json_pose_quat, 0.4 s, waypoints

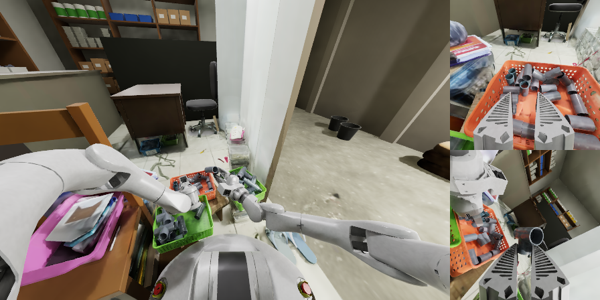R 621 73 226, 82 57 -8, 34 -36 87, 36. L 611 282 72, 66 34 -67, 47 -88 1, 65. Base. Camera 40 23 758, 84 0 -55, 0 -100 0
{"right": {"position": [0.621, 0.073, 0.226], "rotation": [0.149, 0.496, 0.544, 0.660], "gripper": 0.036}, "left": {"position": [0.611, 0.282, 0.072], "rotation": [0.094, -0.885, -0.222, -0.397], "gripper": 0.065}, "base": [0.000, 0.000, 0.000]}

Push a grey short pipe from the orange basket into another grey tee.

{"right": {"position": [0.623, 0.074, 0.229], "rotation": [0.150, 0.493, 0.543, 0.663], "gripper": 0.000}, "left": {"position": [0.612, 0.282, 0.073], "rotation": [0.094, -0.885, -0.222, -0.398], "gripper": 0.066}}
